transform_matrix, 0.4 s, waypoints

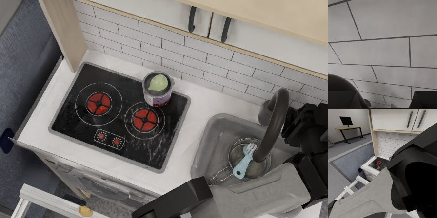R 506 -331 74, 91 32 -27, 27 -94 -21, 24. Camera 109 -189 842, 37 14 -92, 35 -94 0
matrix: 0.316 0.272 0.909 0.506 -0.118 -0.939 0.322 -0.331 0.941 -0.209 -0.265 0.074; gripper: 0.024

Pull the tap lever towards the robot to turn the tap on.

matrix: 0.323 0.271 0.907 0.505 -0.123 -0.938 0.324 -0.330 0.938 -0.216 -0.270 0.073; gripper: 0.015
